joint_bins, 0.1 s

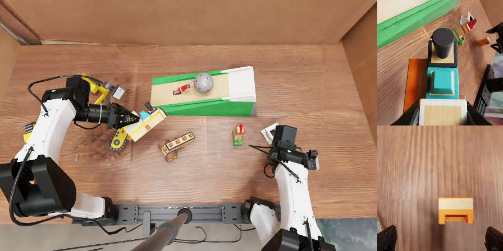R joints -17 66 35 -48 27 72, 174 -390 80, 7 -52 -85, -100 0 -8, 71. L joints 7 98 74 -70 60 40, 311 145 190, 7 -87 -49, -53 -45 72, 31. Camera 53 -33 850, 33 0 -95, -1 -100 0

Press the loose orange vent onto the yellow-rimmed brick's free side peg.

126 129 125 133 128 126 208 128 128 128 128 128 128 0
